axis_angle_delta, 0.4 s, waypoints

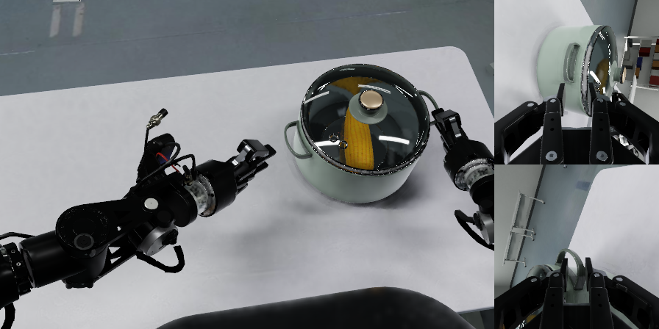R 578 -388 115, 92 2 -40, -36 -38 -85, 23. L 482 -48 170, 59 -64 -49, 27 -41 87, 30. Camera 93 -1 911, 45 -2 -89, -5 -100 0

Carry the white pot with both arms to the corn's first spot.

right position: -4.2 -1.8 2.5; rotation: 0.07 0.69 0.72 0.6; gripper: 2.3
left rotation: 0.77 0.07 0.64 0.1; gripper: 3.0
